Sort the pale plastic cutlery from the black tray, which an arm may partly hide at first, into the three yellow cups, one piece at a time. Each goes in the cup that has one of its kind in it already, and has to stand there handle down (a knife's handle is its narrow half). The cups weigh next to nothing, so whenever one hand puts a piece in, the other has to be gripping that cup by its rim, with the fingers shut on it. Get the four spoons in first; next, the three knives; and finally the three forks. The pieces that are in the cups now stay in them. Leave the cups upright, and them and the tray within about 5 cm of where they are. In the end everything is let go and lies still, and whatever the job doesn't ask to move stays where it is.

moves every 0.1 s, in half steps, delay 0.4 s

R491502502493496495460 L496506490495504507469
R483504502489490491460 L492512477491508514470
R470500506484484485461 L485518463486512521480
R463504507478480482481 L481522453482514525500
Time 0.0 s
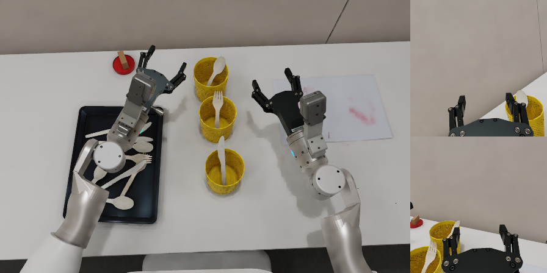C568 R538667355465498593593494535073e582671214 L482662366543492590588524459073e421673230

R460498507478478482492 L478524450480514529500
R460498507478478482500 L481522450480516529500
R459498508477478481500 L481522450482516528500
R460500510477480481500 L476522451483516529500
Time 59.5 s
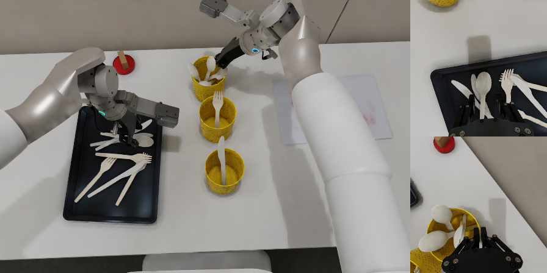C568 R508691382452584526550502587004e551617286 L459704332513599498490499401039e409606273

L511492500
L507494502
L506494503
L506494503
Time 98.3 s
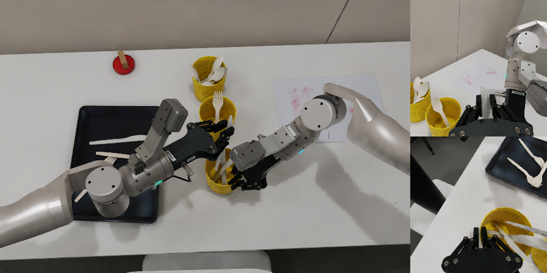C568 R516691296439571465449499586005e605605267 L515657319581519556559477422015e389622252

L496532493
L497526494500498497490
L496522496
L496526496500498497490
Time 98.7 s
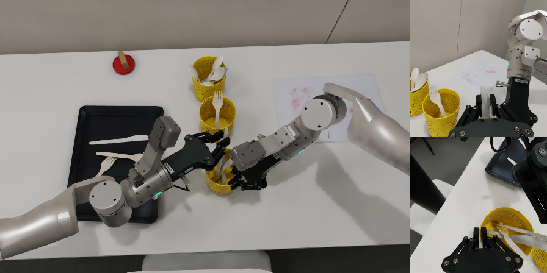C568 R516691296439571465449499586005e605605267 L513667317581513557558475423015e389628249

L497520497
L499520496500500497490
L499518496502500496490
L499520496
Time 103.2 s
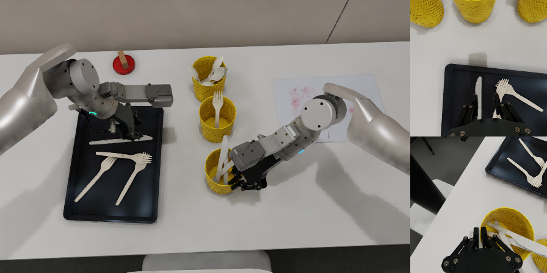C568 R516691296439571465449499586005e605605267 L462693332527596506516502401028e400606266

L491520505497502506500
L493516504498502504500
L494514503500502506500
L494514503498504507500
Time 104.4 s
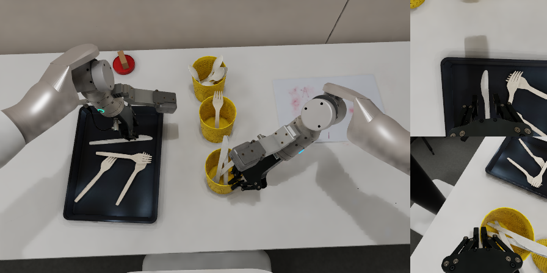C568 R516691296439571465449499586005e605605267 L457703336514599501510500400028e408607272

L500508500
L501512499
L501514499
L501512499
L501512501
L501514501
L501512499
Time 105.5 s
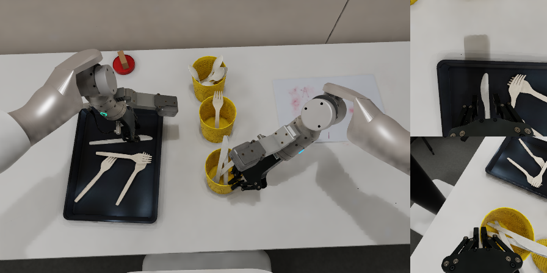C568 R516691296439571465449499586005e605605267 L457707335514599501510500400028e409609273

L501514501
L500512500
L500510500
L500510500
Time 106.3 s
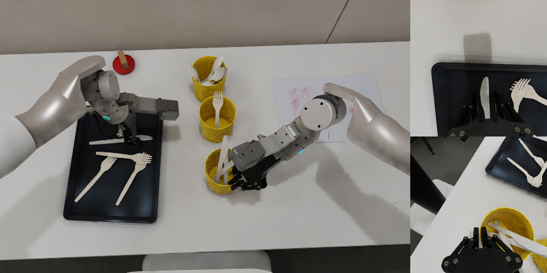C568 R516691296439571465449499586005e605605267 L458712335514599501510500400028e410612273

L500508497
L500508497
L500500500
hold
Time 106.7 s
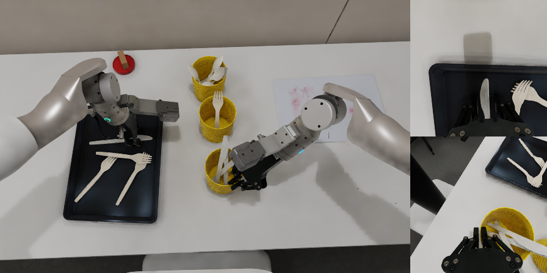C568 R516691296439571465449499586005e605605267 L458713335514599501510500400028e410612273

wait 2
L500502500
L500504500
L501506499500500500489
L500506497500500500489
L499506496500500500475
L500504497500500500481
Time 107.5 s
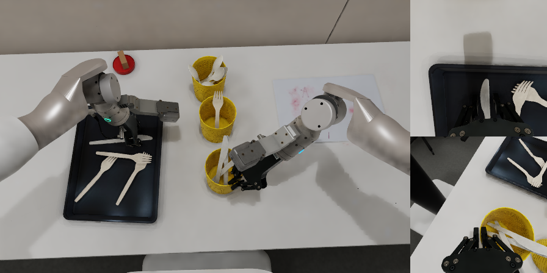C568 R516691296439571465449499586005e605605267 L458714335514599501510500400028e410613273

L500488497500500500485
L499472499500500500485
L500456503500500500485
L501448504
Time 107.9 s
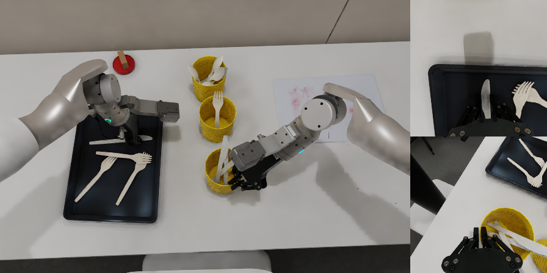C568 R516691296439571465449499586005e605605267 L458714335514599502510500400015e410613273

L501446504
L500444503
L503464503
L503484503
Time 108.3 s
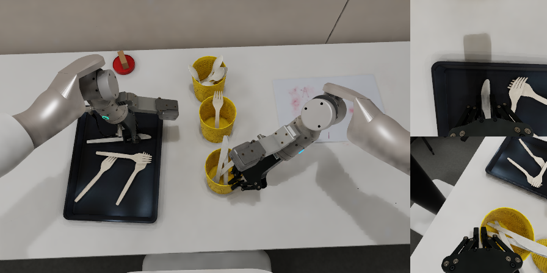C568 R516691296439571465449499586005e605605267 L458710335514599501510499400015e409611273

L503496500
L503496500
L503496500
L503496500
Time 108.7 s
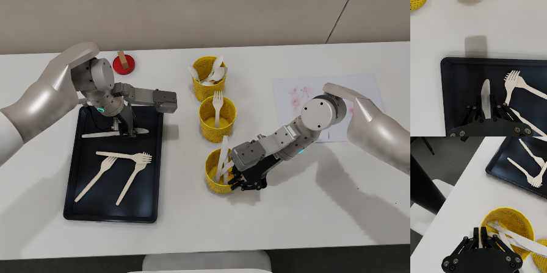C568 R516691296439571465449499586005e605605267 L457701335514599501510500400015e408606272

L501496501
hold
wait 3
L517482498500498492490
L534466493502496482490
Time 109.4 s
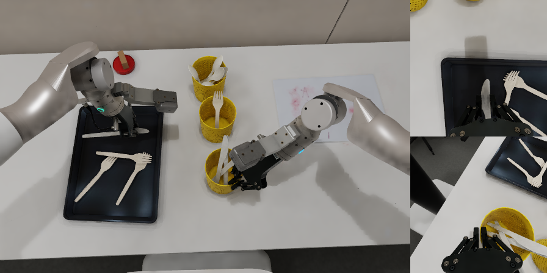C568 R516691296439571465449499586005e605605267 L458701335514599501510500400015e407606272

L556444492504494472490
L569430486504494466490
L574422486506494462490
L574424486506494462490
L574428483506494462490
L574430480506494462490
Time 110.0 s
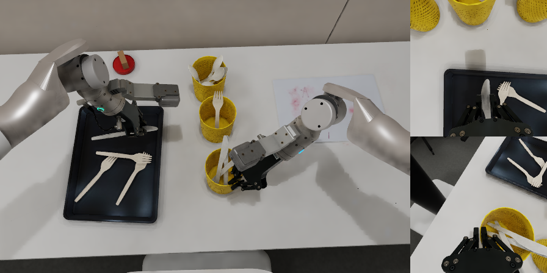C568 R516691296439571465449499586005e605605267 L466693333529596503513499401015e403606269

L573434479503494462490
L573436479503494462490
L573440476506492462490e481538477
L572442475506492462490e484542477
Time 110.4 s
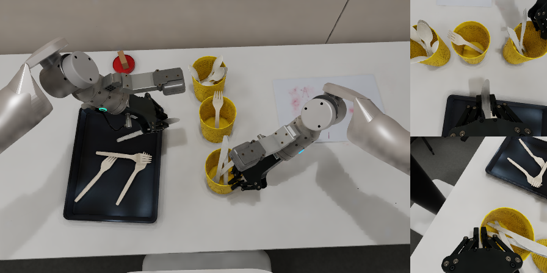C568 R516691296439571465449499586005e605605267 L480679331551586508518499402015e398607264

L573448470503494462490
L572450469503494462490
L571456467503494462490
L569458466503494462490
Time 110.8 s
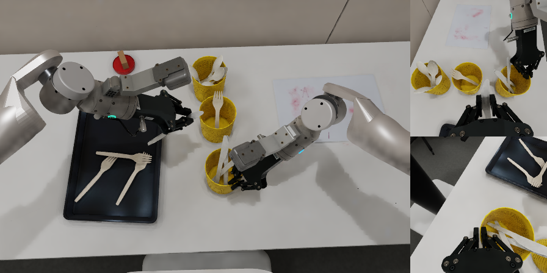C568 R516691296439571465449499586005e605605267 L497663327573566515523497403015e393613259

L558484466503494462490
L548508464503494462490
L518546470501496472490
L498570474499498482500
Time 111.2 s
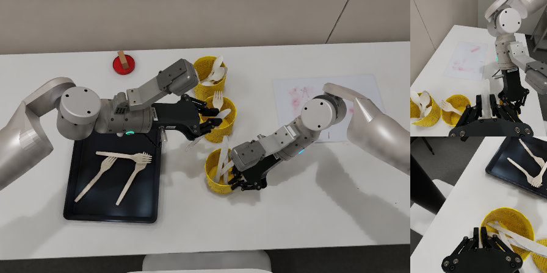C568 R516691296439571465449499586005e605605267 L511652321588543521527493404015e391620255

L485580484496496487500
L484580485498496489500e500542473
L500500500500500500500
L500500500500500500500
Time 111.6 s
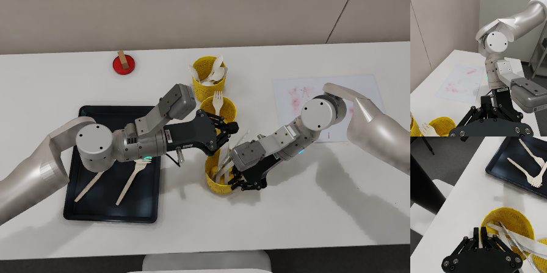C568 R516691296439571465449499586005e605605267 L519651316594521525528490404000e391627252

L501488501507500496500
L497524494
L499508499
L500506500
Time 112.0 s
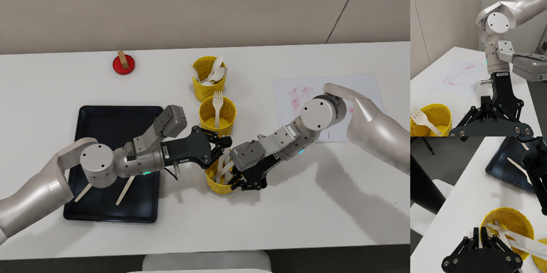C568 R516691296439571465449499586005e605605267 L517661314595516527529488405000e390633248

L500506500
L493508493501506504522
L488510487501514507522
L479512484504522513518
L475514482506526516500
L474514481508528517500
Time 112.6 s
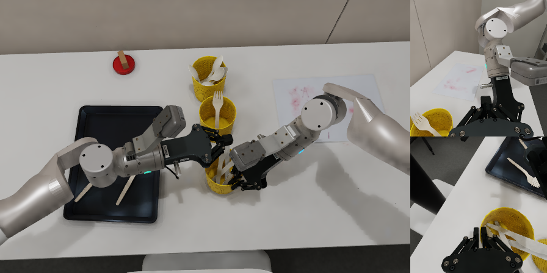C568 R516691296439571465449499586005e605605267 L517661313595515526528489405002e390633248

L473514479508528517500
L475514479508528517500
L478516479508528517500
L484518480508530517500
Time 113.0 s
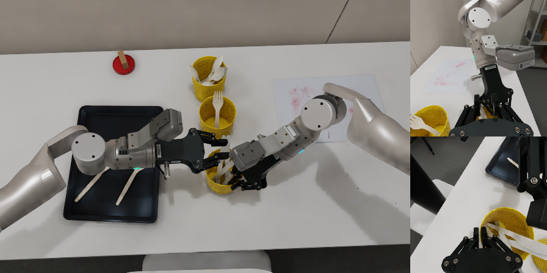C568 R516691296439571465449499586005e605605267 L513664309597523510512494401022e390630249

L488520481508530517500
L492524483508528517500
L496528484506528516500
L503530486506526516500
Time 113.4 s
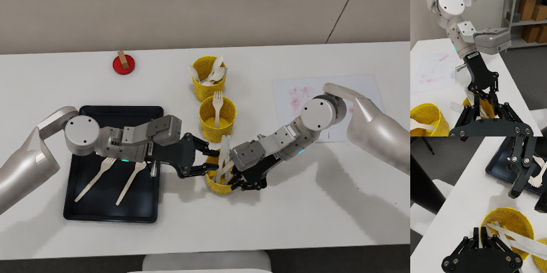C568 R516691296439571465449499586005e605605267 L509668303594534491491499400022e391627252

L507528490505524514500
L507522490504520510500
L504512496503510506500
L503512497503508506500
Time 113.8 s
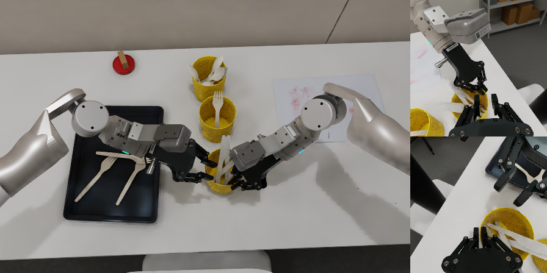C568 R516691296439571465449499586005e605605267 L507673299585546475471502404022e395625258

L503514497503508506500
L506514495503510506500
L503512494503510506500
L504512496503510506500
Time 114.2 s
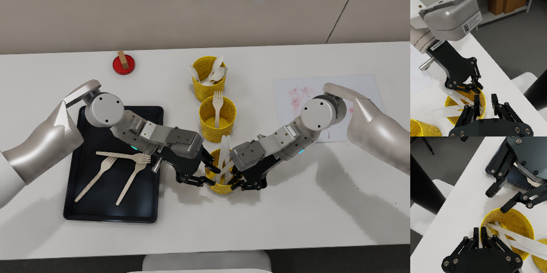C568 R516691296439571465449499586005e605605267 L508677297579552466460502409022e400625263

L504514496503510506500
L503508497501506501500e511486512
Le504486507
hold
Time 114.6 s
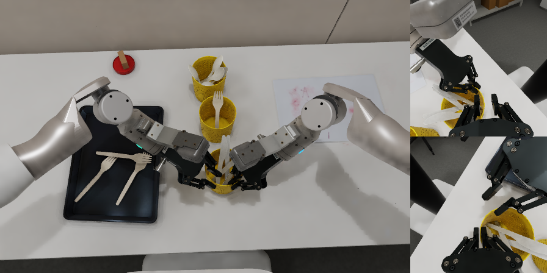C568 R516691296439571465449499586005e605605267 L509680296574556462454502411022e403625266

hold
hold
hold
R500500500500500500518
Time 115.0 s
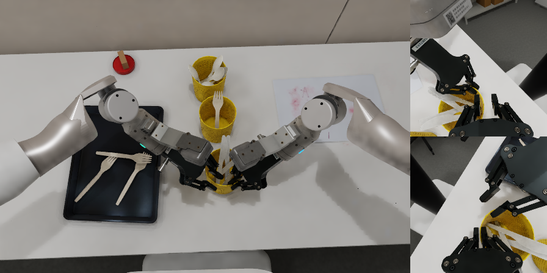C568 R516691296439571465449499586005e605605267 L509681295572557460451502413022e405623268

R500500500500500500518
R500500500500500500515
hold
hold
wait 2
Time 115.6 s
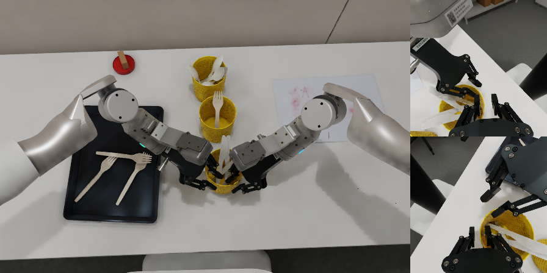C568 R516691296439571465449499586019e605605267 L509681296572557460451502413022e405623268

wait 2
R503482503
R507464505
R512440510
R514428512
R509444510 Le503484506
R512454516494512497500 Le503482506
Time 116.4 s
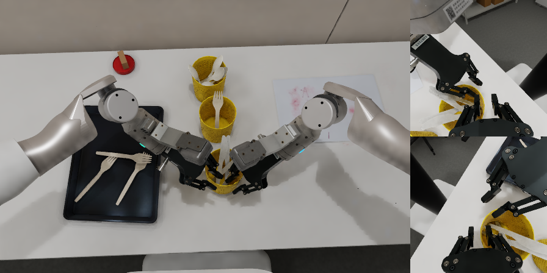C568 R517689296439571465449499586022e606604267 L509681296572557460451502413022e405623268

R520452519486522494500
R520460525485528495500 L503504500
R516478523483532494500 L506508500
R516490520480532494500 L507514502501500501500
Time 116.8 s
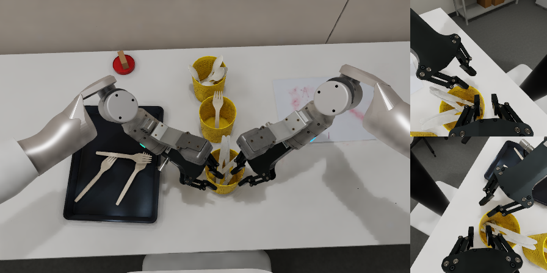C568 R519678298439571465450500587022e608599264 L509681296572557460451502413022e405622268

R518492519480532494500 L506520503
R518496519482532492500 L503522500
R516496520482532492500e505486490 L501522499e507492507
R513496518480530494500e505486493 L500520497e507490507
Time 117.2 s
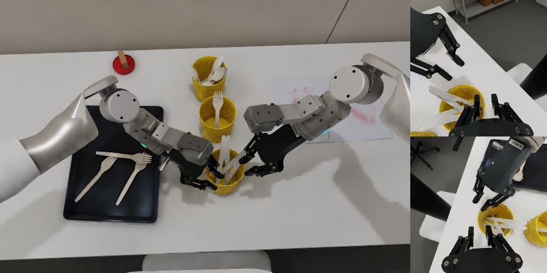C568 R522672302435569469469513594022e610597261 L510682296572557461451502413022e405622269

R516500518482532492500 L497520500
R515502519482532492500 L499518501
R513500518480530494500 L500520500
R512502519480532494500 L499514499500500500490
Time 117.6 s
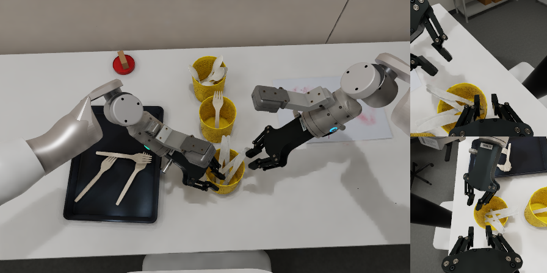C568 R525671305432569474492528596022e612595259 L511686296572557461451502413022e407622269

R513506518482532492500 L499508499500500500490
R511508515482532492500 L499502499500500500488
R508508514480532494500 L499502499499500501494
R507510513483528494500 L499502499500500500490
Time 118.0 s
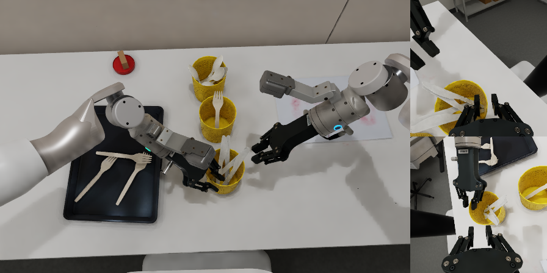C568 R527671308431569479512540591022e613595258 L511689296572558461451502413022e407623270

R505510512485524495500 L499502499500500500494
R505508509487520495500 Le503484506
R507508510487520495500 Le503482506
R505508512487522495500
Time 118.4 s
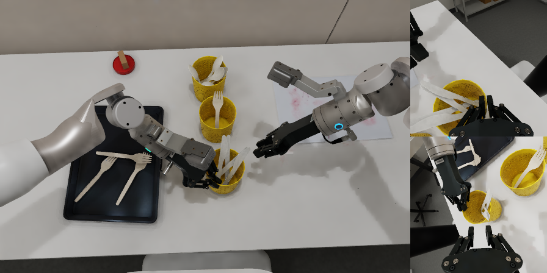C568 R529673312430571486537551577022e614595256 L510690296572558461450502413005e408623270

R505508509487520495500
R504504504493510498500
hold
hold
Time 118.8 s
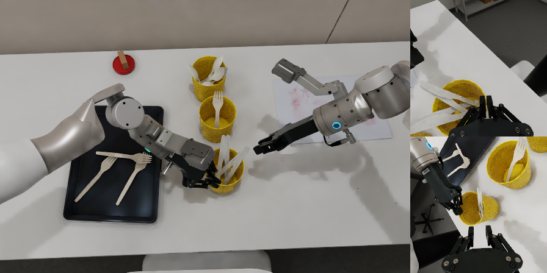C568 R530675314431572490550557565022e614596256 L510690296572558461451502413004e408621271

hold
hold
hold
R493504498500500500492
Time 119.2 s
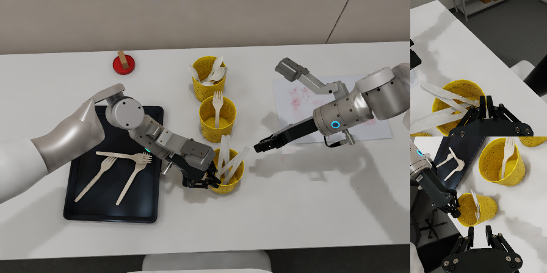C568 R531676315432573491555559559022e614596256 L510690296572558461451502413004e408621271

R489510497500500500492
R483514494500500500492
R483514494
R483510494
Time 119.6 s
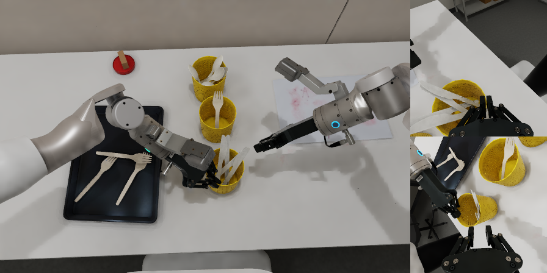C568 R531676315432572492555559559022e614596256 L510690296572558461451502413004e408620271

R486510497
R486510497
R492508497
R492506497
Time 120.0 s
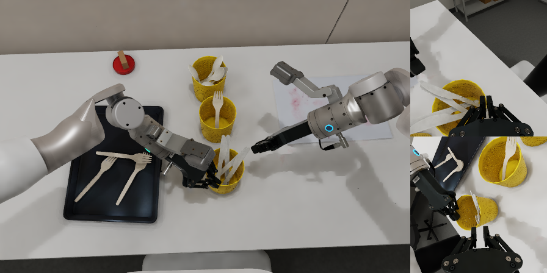C568 R528678314432573492556558559012e614597257 L510690296572558461451502413004e408620271

R492506497
R493504498500498500495
R496500498500500500495
hold
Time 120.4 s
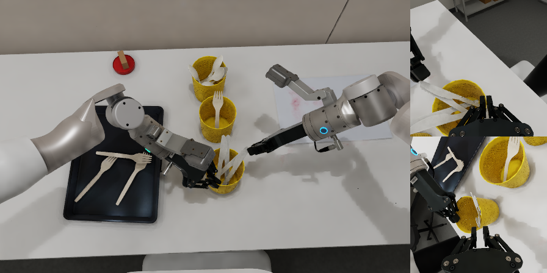C568 R527680314432573492555558559012e613598258 L510690296572558461451502413004e408620271

hold
hold
hold
R500500500500500500496
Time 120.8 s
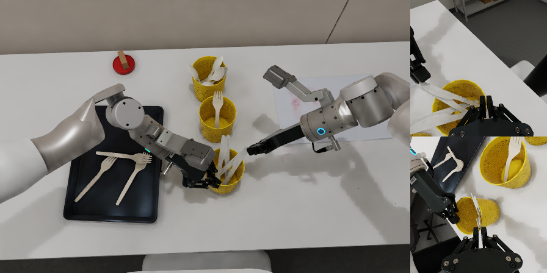C568 R526681314432573492555558559005e613598258 L510690296572558461451502413004e408620271

hold
hold
hold
hold
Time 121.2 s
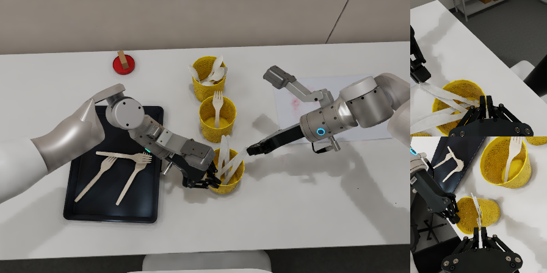C568 R526681314432573492555558559003e613598258 L510690296572558461451502413004e408620271

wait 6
R501494501500500500505
R503490503
R503482506
R505476509501498499500
R507470513501496499500
R506468516500494500500
R502468520500490500500
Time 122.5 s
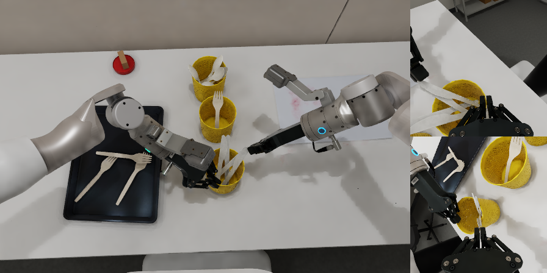C568 R526679314432573492555558559002e613598258 L510690296572558461451502413004e408620271

R499470523500488500500
R488482525500480500500
R481496526500474500500
R478512518500478500500
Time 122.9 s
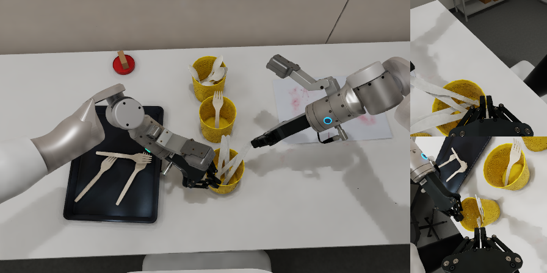C568 R527674316432573489553558561002e611595260 L510690296572558461451502413004e408620271

R483524511500484500500
R490528498497490500500
R492524494497494500500
R496522493
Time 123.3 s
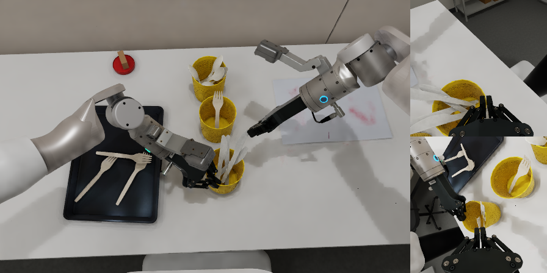C568 R525670320434572480544559568002e605594266 L510690296572558461451502413004e408620271

R496514493
R497512494
R495514494
R493516493499498501500
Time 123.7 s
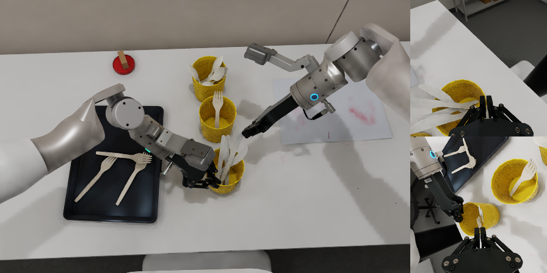C568 R522675321435572475538559571002e600595271 L510690296572558461451502413004e408620271

R493516490
R496512493
R499508496
hold
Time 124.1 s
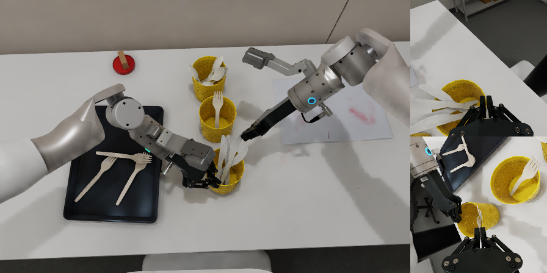C568 R522677320436572475538559571002e599596272 L510690296572558461451502413004e408620271

hold
hold
R499502499499498499515
R499502499499498499515
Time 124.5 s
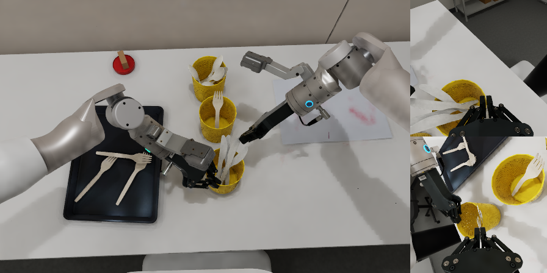C568 R521679319435572474537559571002e599597272 L510690296572558461451502413004e408620271

R500500500500500500511
hold
hold
hold
hold
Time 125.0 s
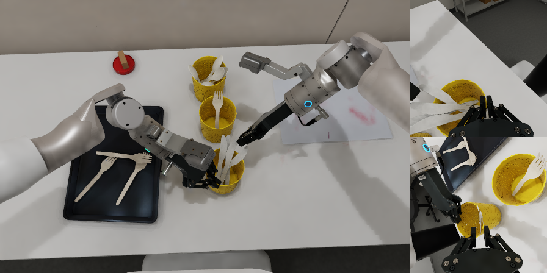C568 R521679319436572473537560571015e599597272 L510690296572558461451502413004e408620271

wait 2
R507488505500500500507
R515476508500500500507
R529466522507508496500
R535462533513516493500
R523470536520522492500 L500500500500500500519
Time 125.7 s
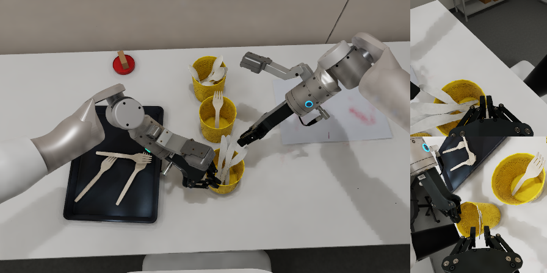C568 R521679319436572473537560571017e599597272 L510690296572558461451502413004e408620271

R507484534523526492500 L500500500500500500519
R500494527523528492500 L500500500500500500515
R500498527524528491500
R496504525523526490500 L499482501
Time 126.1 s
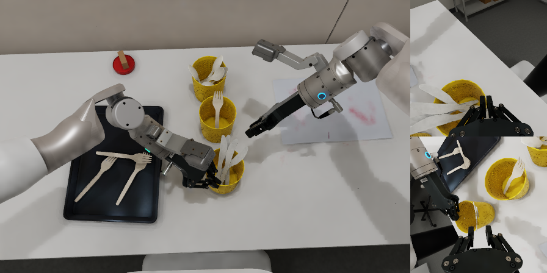C568 R526673324436575483544554572022e603594268 L510690296572558461451502413005e408620271

R492506527522526491500 L497466503e494474500
R488508525522526491500 L490442509501498501500e487462498
R488512525522526491500 L481434512503498506500
R490510512513516496500 L487450509
